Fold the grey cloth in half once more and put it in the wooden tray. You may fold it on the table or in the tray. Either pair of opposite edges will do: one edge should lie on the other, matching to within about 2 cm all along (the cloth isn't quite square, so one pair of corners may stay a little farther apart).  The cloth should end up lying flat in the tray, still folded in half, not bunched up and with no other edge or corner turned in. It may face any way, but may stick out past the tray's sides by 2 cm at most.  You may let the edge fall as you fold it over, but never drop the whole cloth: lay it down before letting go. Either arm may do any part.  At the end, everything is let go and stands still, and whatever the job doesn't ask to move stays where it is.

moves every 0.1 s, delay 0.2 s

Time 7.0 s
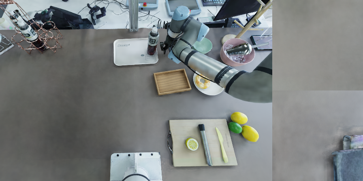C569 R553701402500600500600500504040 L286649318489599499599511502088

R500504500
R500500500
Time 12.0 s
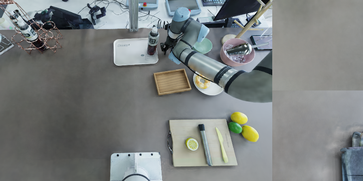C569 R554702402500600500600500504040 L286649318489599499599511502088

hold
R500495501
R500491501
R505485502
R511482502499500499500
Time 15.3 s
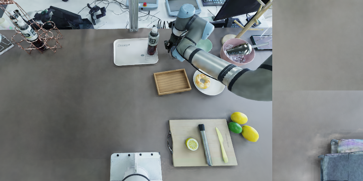C569 R560700405500600499600500504040 L286649318489599499599511502088

R498506498
R498506498
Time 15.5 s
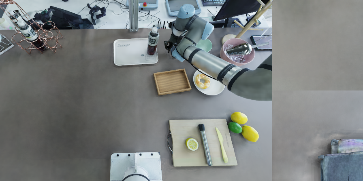C569 R560701405500600499600500504040 L286649318489599499599511502088

R498506498
R498506498
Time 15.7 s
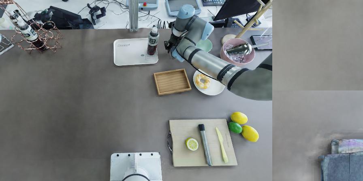C569 R560701405500600499600500504040 L286649318489599499599511502088

R498506498
R500500500
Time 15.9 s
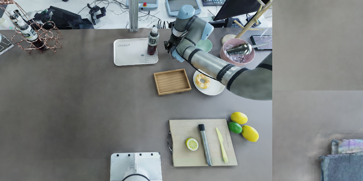C569 R560701405500600499600500504040 L286649318489599499599511502088

R500500500
R500499499
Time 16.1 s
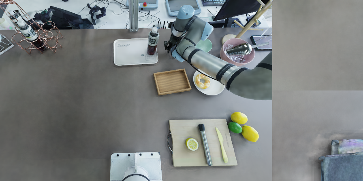C569 R560702405500600500600500504040 L286649318489599499599511502088

R500498499
hold
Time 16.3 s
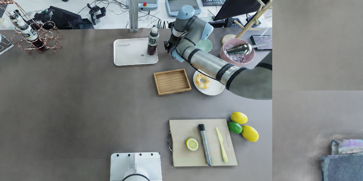C569 R559701405500600499600500504040 L286649318489599499599511502088

hold
R502500499
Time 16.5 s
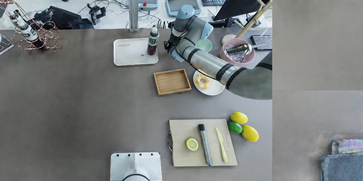C569 R559701405500600499600500504040 L286649318489599499599511502088

R502500500
R502501500500501500461
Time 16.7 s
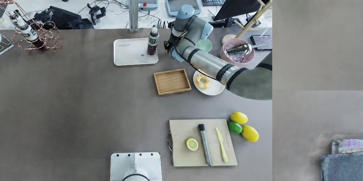C569 R559701405500600499600500504040 L286649318489599499599511502088

R502501500501501501461
R501501500501501501461
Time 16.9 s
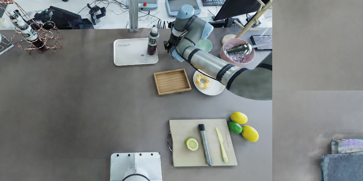C569 R559701405501600499600500504040 L286649318489599499599511502088

hold
R499500500500500500473
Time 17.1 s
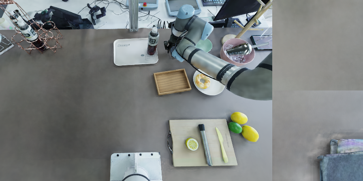C569 R560701405500600500600500504020 L286649318489599499599511502088

R499501499500500500488
R499500500500500500491
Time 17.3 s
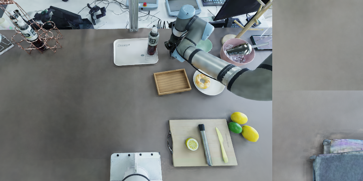C569 R560701405500600500600500503009 L286649318489599499599511502088

R499500500500500500491
R499500500500500500491
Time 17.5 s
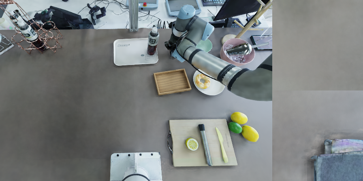C569 R560701405500600500600500503009 L286649318489599499599511502088

R500495500
R500489500
R501473500
R504459500
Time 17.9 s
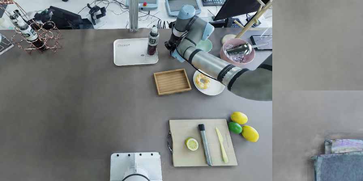C569 R559701405500600500600500503009 L286649318489599499599511502088

R506442501
R507429501
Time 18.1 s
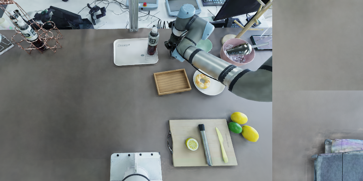C569 R559698405500600500600500503009 L286649318489599499599511502088

R509420498500506500491
R510415495500513500491
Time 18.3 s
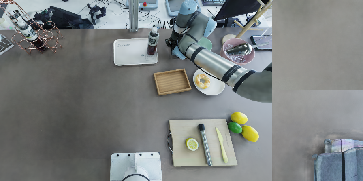C569 R560691405500600500600500503009 L286649318489599499599511502088

R507416486500522500491
R504419478500529500491
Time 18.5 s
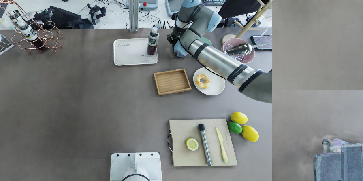C569 R561681405500600500600500501009 L286649318489599499599511502088

R499437474500534500491
R495454474500537500491
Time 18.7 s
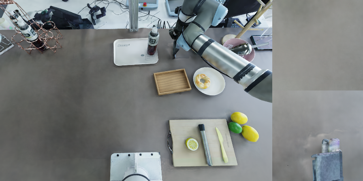C569 R561671403500600500600500491009 L286649318489599499599511502088

R492471474500539500491
R490482476500540500491
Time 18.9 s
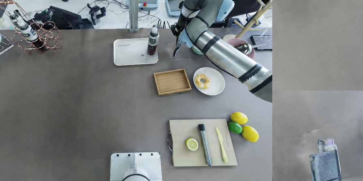C569 R561662399500600500596500473009 L286649318489599499599511502088

R487490475500540500491
R484496474500540500491
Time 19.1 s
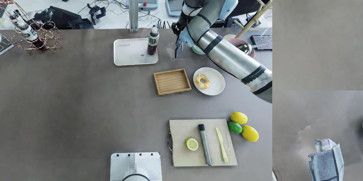C569 R560660397500600500592500461009 L286649318489599499599511502088

R482500472500540500491
R481502470500540500491
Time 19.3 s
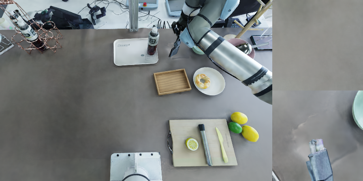C569 R559659394500600500584500446009 L286649318489599499599511502088

R480503469500540500491
R479504468500540500491
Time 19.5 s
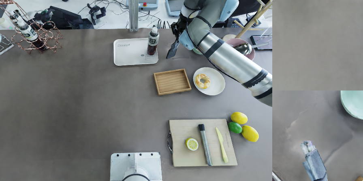C569 R557659391500600500574500433009 L286649318489599499599511502088

R479505468500539500491
R479505469500539500491
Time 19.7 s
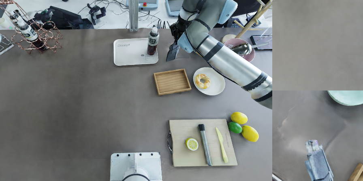C569 R554660387500600500562500421009 L286649318489599499599511502088

R481505472499535500491
R483504474499532500491
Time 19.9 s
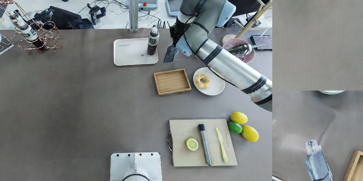C569 R552660383500600500548500412009 L286649318489599499599511502088

R486503480499525500491
R490502484500518499491
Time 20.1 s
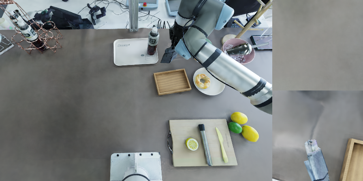C569 R549661379500600500531500405009 L286649318489599499599511502088

R493501490500512499491
R496501494500507499491
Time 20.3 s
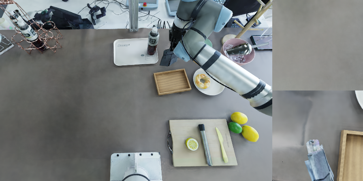C569 R548661378500600499524499403009 L286649318489599499599511502088

R498501496500503500491
R499500498
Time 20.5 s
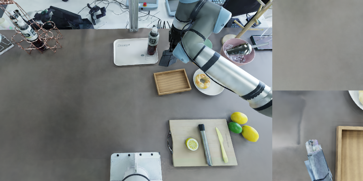C569 R547661376500600499520499402009 L286649318489599499599511502088

hold
hold
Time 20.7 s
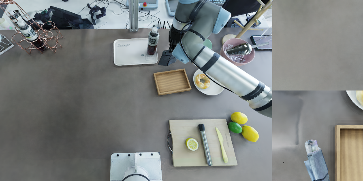C569 R547661376501600499519499402009 L286649318489599499599511502088

hold
hold
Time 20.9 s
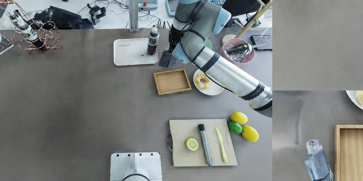C569 R547661376500600499519499402009 L286649318489599499599511502088

hold
hold
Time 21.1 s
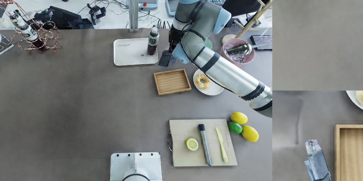C569 R547661376500600499519499402009 L286649318489599499599511502088

hold
hold
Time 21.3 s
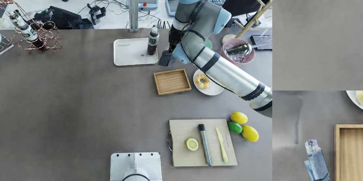C569 R547661376500600499519499402009 L286649318489599499599511502088

hold
hold
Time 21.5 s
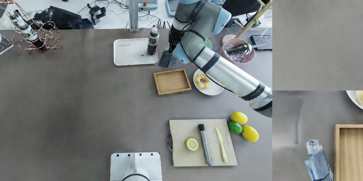C569 R547661376500600499519499402009 L286649318489599499599511502088

hold
hold
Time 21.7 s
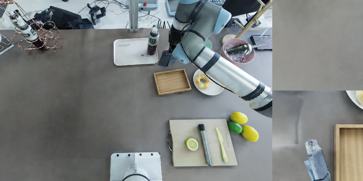C569 R547661376500600499519499402009 L286649318489599499599511502088

hold
hold
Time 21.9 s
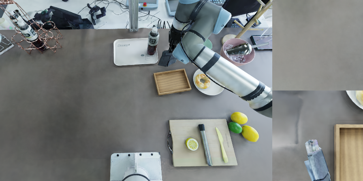C569 R547661376500600499519499402009 L286649318489599499599511502088

hold
hold
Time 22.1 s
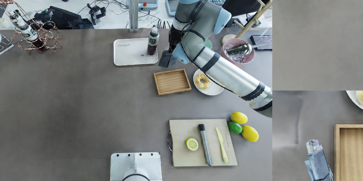C569 R547661376500600499519499402009 L286649318489599499599511502088

hold
hold
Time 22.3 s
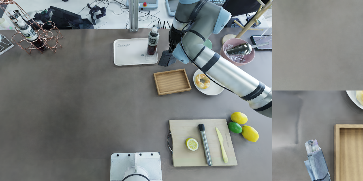C569 R547661376500600499519499402009 L286649318489599499599511502088

hold
hold
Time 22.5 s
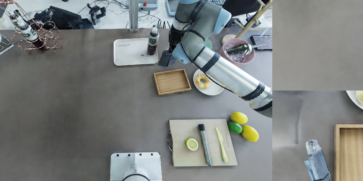C569 R547661376500600499519499402009 L286649318489599499599511502088

hold
hold
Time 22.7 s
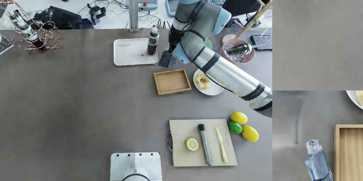C569 R547661376500600499519499402009 L286649318489599499599511502088

hold
hold
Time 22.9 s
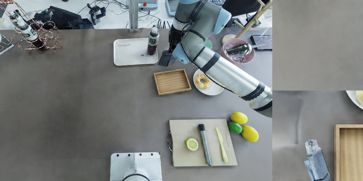C569 R547661376500600499519499402009 L286649318489599499599511502088

hold
hold
